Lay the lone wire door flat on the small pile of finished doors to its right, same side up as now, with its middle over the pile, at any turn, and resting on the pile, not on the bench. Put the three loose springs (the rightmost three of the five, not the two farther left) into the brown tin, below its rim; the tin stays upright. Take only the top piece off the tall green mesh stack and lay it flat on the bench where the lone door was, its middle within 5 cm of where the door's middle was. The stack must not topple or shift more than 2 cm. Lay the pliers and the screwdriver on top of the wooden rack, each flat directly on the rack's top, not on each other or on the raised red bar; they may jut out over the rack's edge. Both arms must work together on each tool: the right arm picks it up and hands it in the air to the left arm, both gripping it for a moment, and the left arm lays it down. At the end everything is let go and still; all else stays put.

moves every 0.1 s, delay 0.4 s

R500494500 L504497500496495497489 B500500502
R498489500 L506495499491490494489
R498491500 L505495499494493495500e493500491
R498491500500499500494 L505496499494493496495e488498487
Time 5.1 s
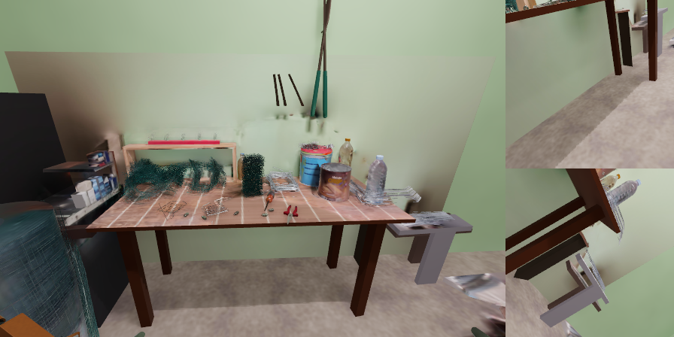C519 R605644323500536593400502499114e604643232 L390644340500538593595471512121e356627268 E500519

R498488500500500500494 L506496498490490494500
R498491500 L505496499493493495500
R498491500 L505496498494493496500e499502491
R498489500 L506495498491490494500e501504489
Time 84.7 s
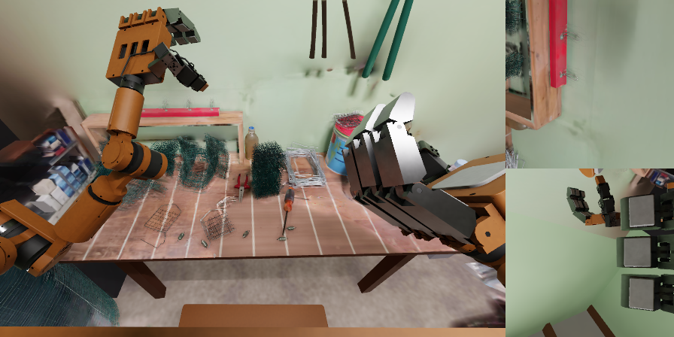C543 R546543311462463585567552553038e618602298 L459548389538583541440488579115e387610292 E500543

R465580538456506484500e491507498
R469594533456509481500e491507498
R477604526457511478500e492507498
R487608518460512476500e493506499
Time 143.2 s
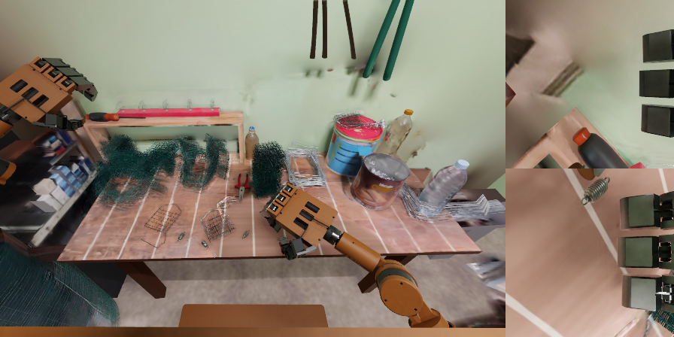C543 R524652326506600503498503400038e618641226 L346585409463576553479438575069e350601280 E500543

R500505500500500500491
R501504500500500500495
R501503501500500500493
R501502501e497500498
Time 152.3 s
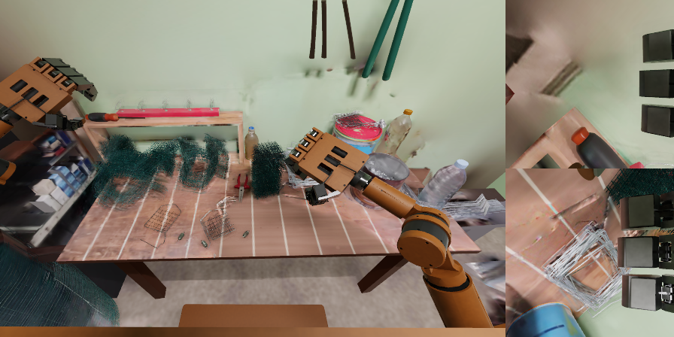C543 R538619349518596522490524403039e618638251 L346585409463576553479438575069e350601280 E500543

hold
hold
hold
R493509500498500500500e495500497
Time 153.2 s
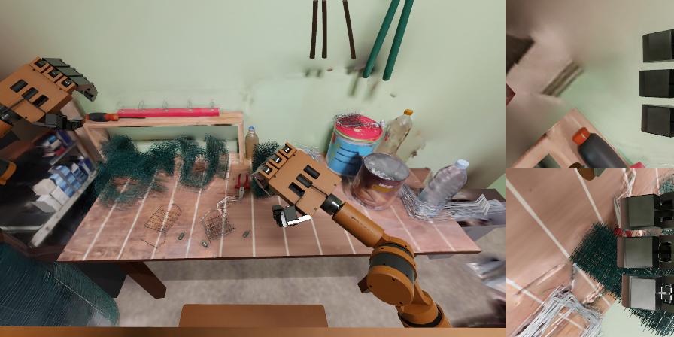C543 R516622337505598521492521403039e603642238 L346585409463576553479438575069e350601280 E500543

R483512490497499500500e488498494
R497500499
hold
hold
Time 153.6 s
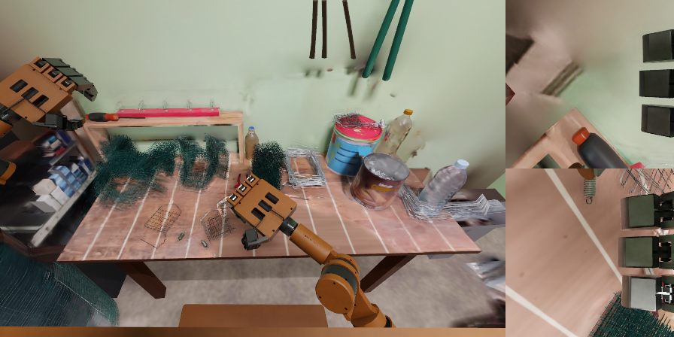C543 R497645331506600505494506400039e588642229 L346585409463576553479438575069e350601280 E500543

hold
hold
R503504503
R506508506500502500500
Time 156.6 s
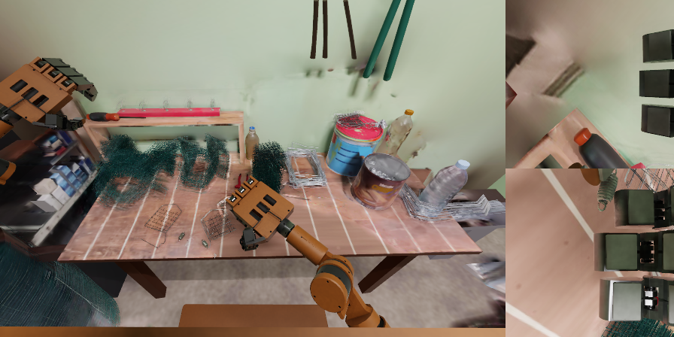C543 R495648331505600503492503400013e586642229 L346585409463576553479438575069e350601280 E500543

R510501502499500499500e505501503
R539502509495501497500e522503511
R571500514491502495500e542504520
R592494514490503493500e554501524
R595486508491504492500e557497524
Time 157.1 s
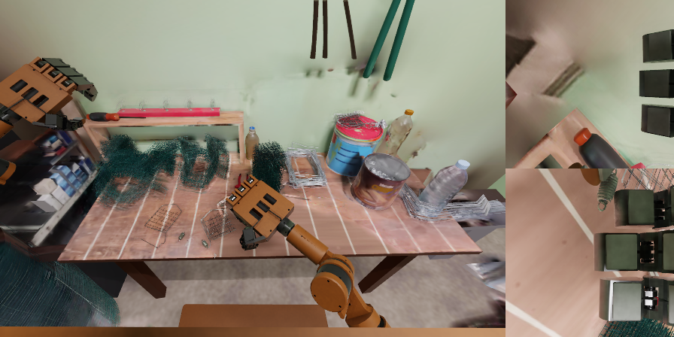C543 R496648331505600502493502400013e588642229 L346585409463576553479438575069e350601280 E500543

R581483502493504493500e550494520
R551487500496503495500e532494512
R519495499498501498500e512497505
R503500499
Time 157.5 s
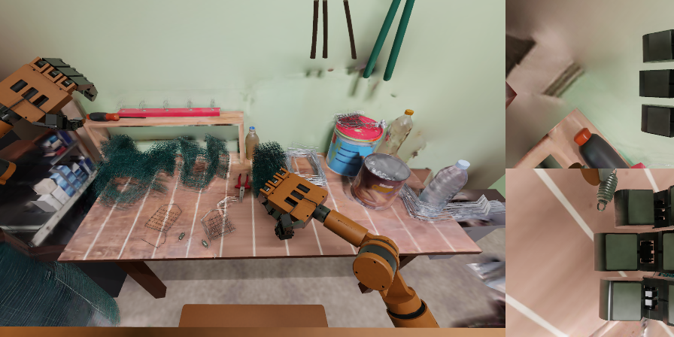C543 R526646336512599488489490401012e603642236 L346585409463576553479438575069e350601280 E500543

hold
hold
hold
R513493512502501498500e503498509
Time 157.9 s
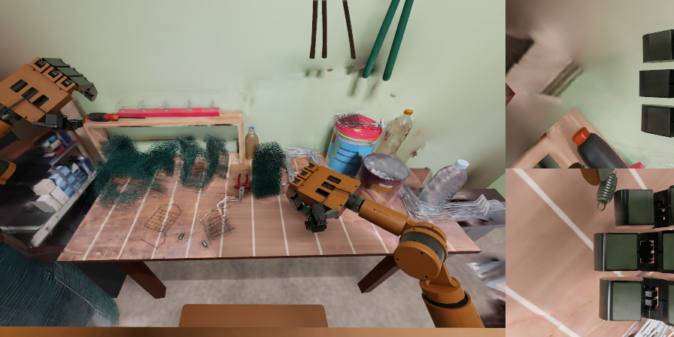C543 R545642336517597483484485402012e615640242 L346585409463576553479438575069e350601280 E500543

R544474540506502495500e512491532
R575446564511503493500e523480555
R587421567515503494500e528471563
R578414552515502495500e526468555
R550436528511500498500e517475536
R519473509505500500500e507489513
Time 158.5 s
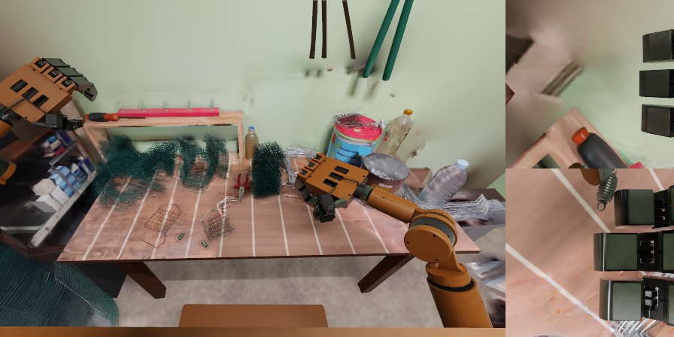C543 R557635347522597488483491402012e618638250 L346585409463576553479438575069e350601280 E500543

R502496500
hold
hold
hold
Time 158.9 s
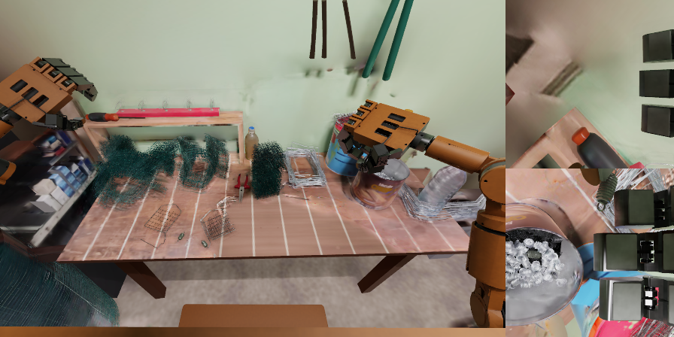C543 R585605366528596506480512403012e627627269 L346585409463576553479438575069e350601280 E500543

R532510513499505498500e513496497
R597527531497517494500e536490487
R613529530497520493500e540489484
R558513512499510496500e520494491
R510502501
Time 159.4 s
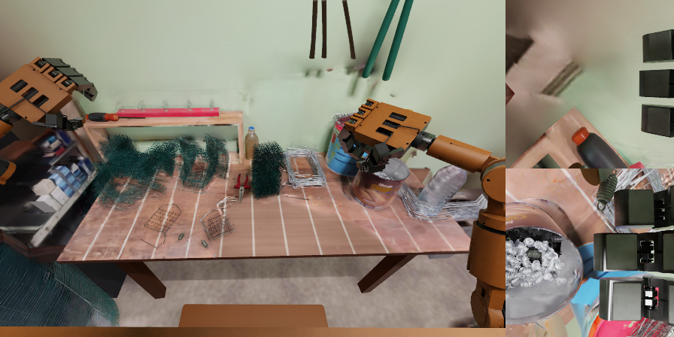C543 R587606367528596505479511403012e629627269 L346585409463576553479438575069e350601280 E500543

hold
hold
hold
R499506500
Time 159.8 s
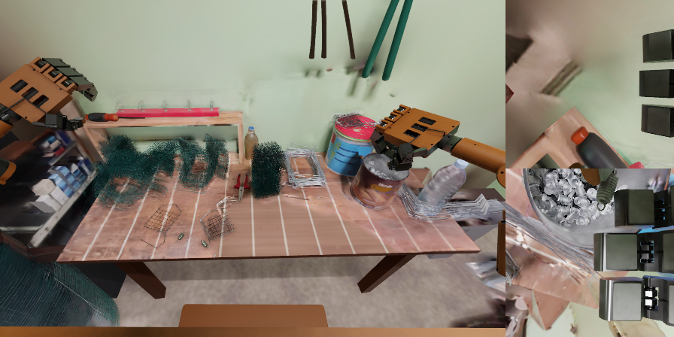C543 R619614375535594497461511409012e640624264 L347585409463576553479438575069e350601280 E500543

R499511499
R499513499
R500511500
R500507500
R499505500
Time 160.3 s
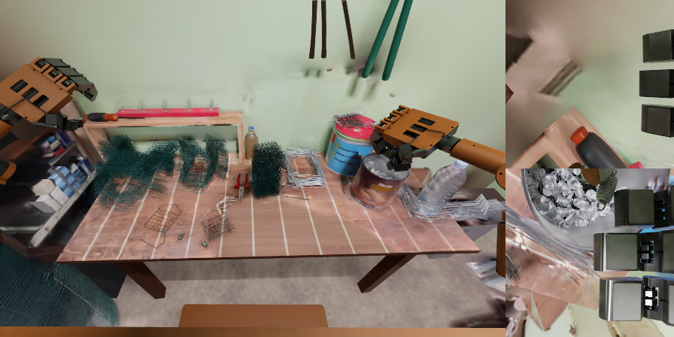C543 R618615375535594497461511408012e639624264 L346585409463576553479438575069e350601280 E500543

R500502500500500500522
R500499500500500500522
R500497500
R500496500
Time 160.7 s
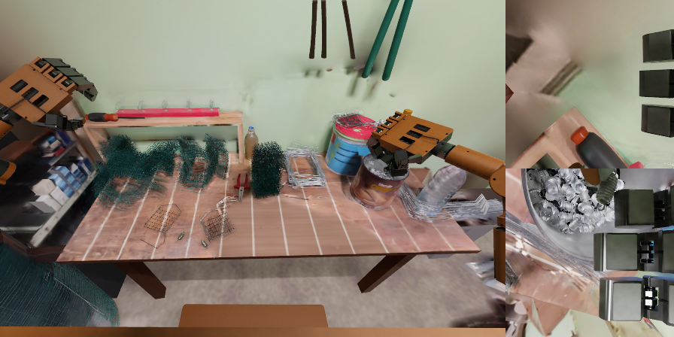C543 R618620375535594496462511408012e639626261 L346585409463576553479438575069e350601280 E500543

R500491500500500500528
R500487500500500500528
R500486500500500500508
R501486500
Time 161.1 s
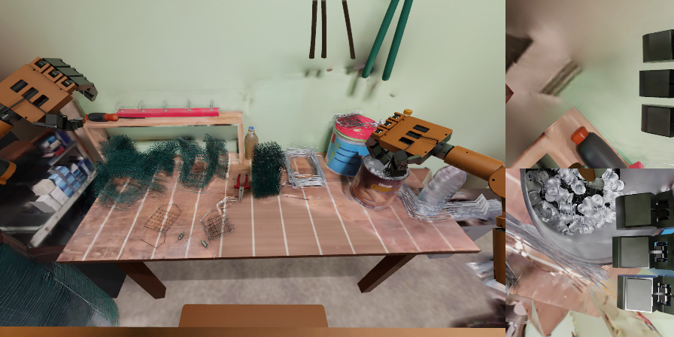C543 R618620375535594496462511408033e639626262 L346585409463576553479438575069e350601280 E500543

R501485500
R500486501
R500493501
hold
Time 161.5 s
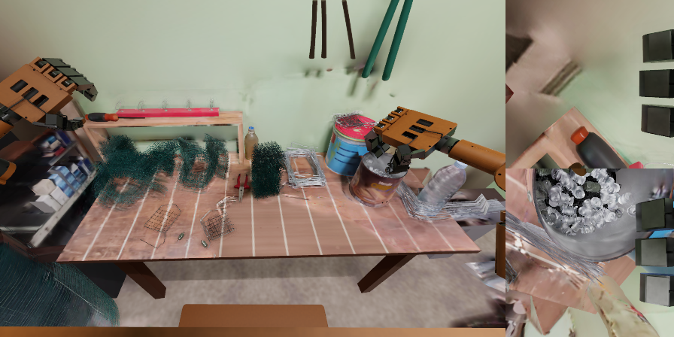C543 R617615375534594496462510408061e639624264 L346585409463576553479438575069e350601280 E500543

hold
hold
L526502498499505498500e503504499
L590508488496520493500e509511498
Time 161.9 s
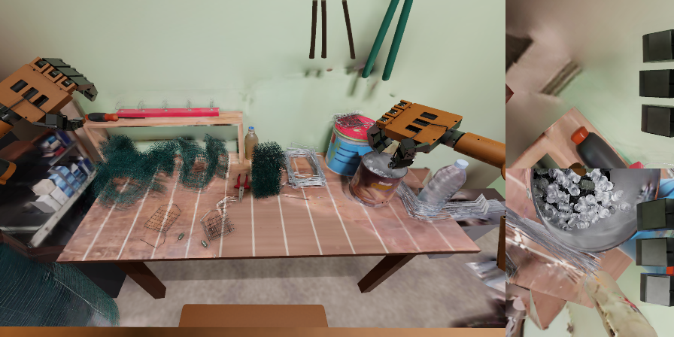C543 R617610375534594497462511408061e640623267 L346585409463576553479438575069e350601280 E500543

L655514465492537487500e516517498
L601509472495524492500e511511498
L602506456494526491500e511512497
L632505430490536487500e514514497
L602504435492530490500e512511497
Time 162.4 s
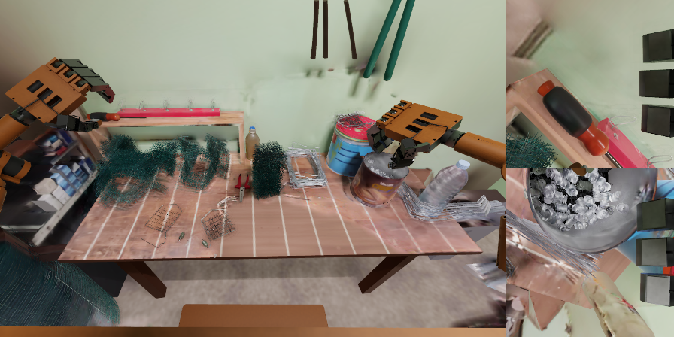C543 R617610375534594497462511408061e640623267 L372587404481581555490443581069e352604279 E500543

L535501474497511496500e505505498
L505499496
hold
hold
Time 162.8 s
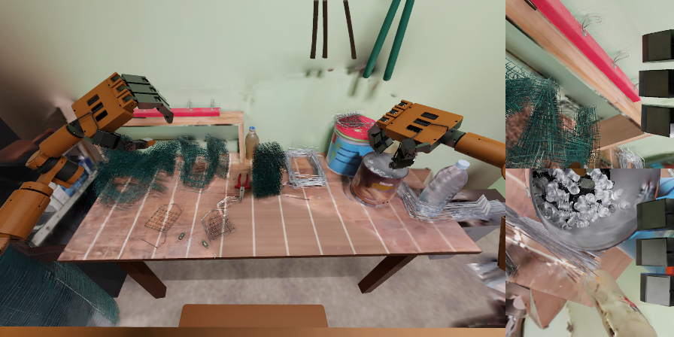C543 R618610375535594497461511408061e640622267 L424590381518587545522452585068e357609278 E500543

hold
L504503500497501500500e501499501
L516514497492504501500e504497506
L530526493485508503500e508495511
L541536488479511506500e513491517
L546541483476513509500e515488521
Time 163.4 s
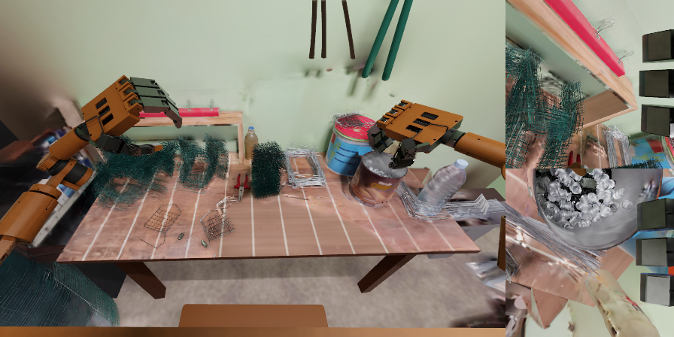C543 R618610375535594497462511408061e640622267 L429590377523588542526453584068e359610279 E500543

L546544479474513511500e516484523
L541544476474511514500e516482522
L533541476475509516500e515481521
L524536478478507516500e515481519
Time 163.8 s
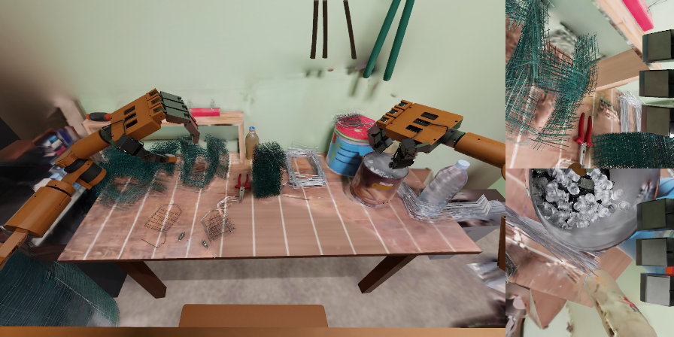C543 R618610375535594497462511408061e640622267 L442603373521597514539479589069e362607284 E500543

L516530482482504514500e512482516
L509522488487502512500e509485512
L504512494493501508500e506491508
L501504499498501503500e503496503
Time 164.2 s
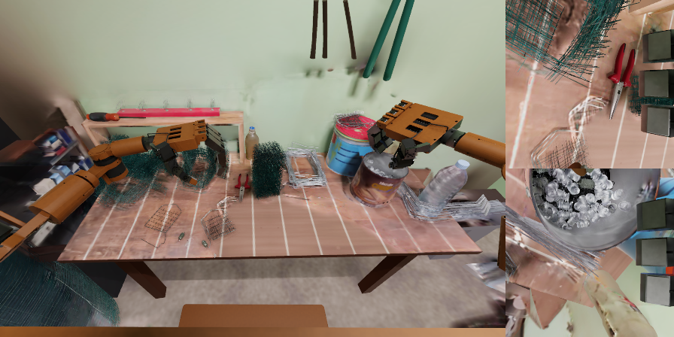C543 R618610375535594497462511408061e640622267 L458622363499596472553524582069e369600293 E500543

hold
hold
hold
hold
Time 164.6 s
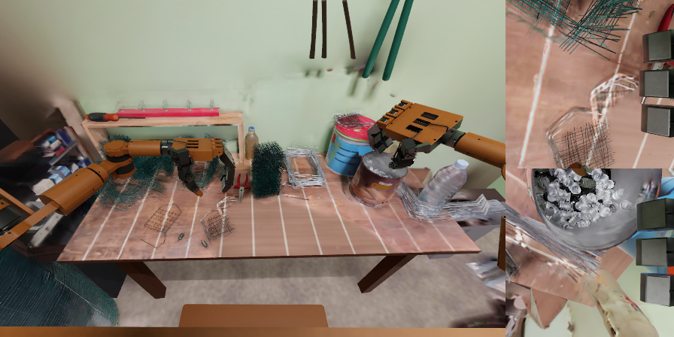C543 R618610375535594497462511408061e640622267 L461631358484589457550545574069e372595297 E500543

L501504501500500500528
L501507502500500500528
L501504501500501500506
L502504501500501500518
L503506502500500499521
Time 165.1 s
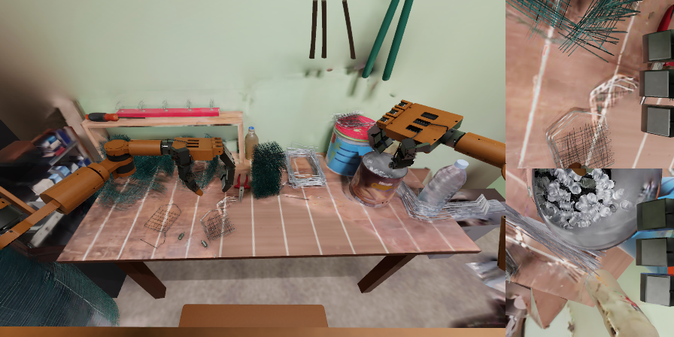C543 R618610375535594497462511408061e640622267 L462631359484589457550545574079e373595297 E500543

L502506502
L502505502
L502504501
L501503501
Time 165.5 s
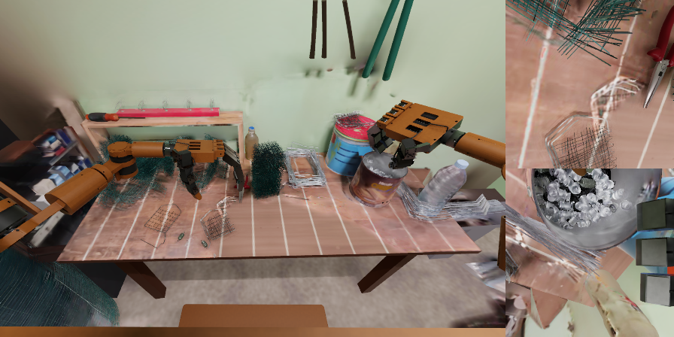C543 R618610375535594497462511408061e640622267 L462633359484589457550545574113e375595298 E500543

L501503501
L502504501
L502504501
L501503501
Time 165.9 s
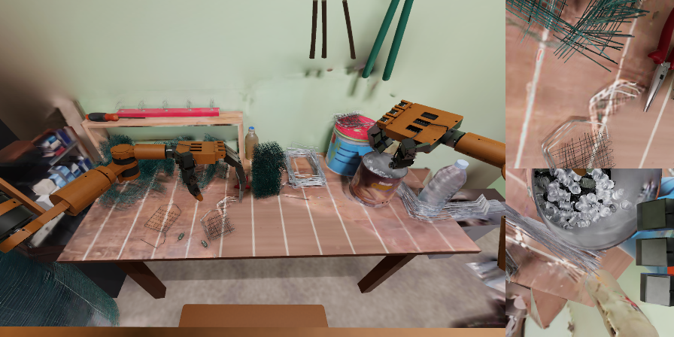C543 R618610375535594497462511408061e640622267 L463635360484589457551545574115e377596298 E500543

L501502501
L501502501
L501502500e505505499
L501502500e504505499
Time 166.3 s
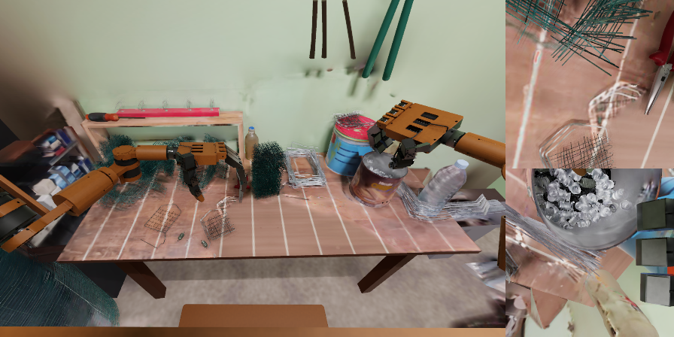C543 R618610375535594497462511408061e640622267 L464637360484589457551545574115e378596299 E500543

L501503501
L501502500
L501502501
L501502501
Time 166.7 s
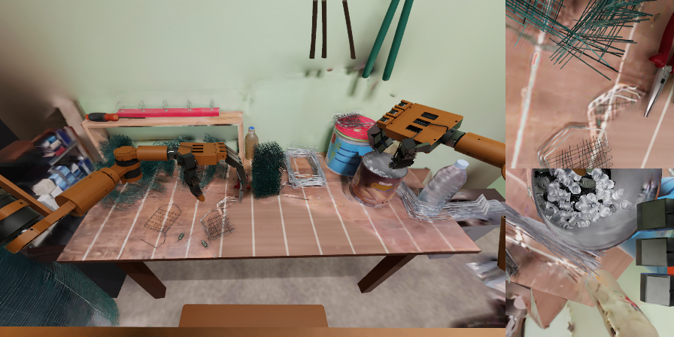C543 R618610375535594497462511408061e640622267 L464638361485589457551544574115e380597299 E500543

L501502500
L501502500
L501502501
hold
